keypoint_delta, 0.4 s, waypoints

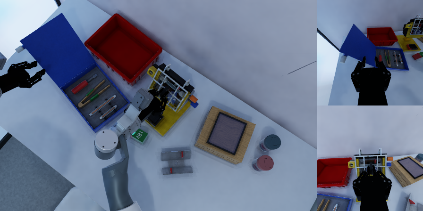R 17 871 307, 63 33 71, 75 0 -66, 10. L -393 861 386, 60 47 64, 72 2 -69, 34. Camera 1030, 0 96 29, 100 0 0

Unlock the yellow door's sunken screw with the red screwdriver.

R498477498507500494492500507 L590596481493500513482493513
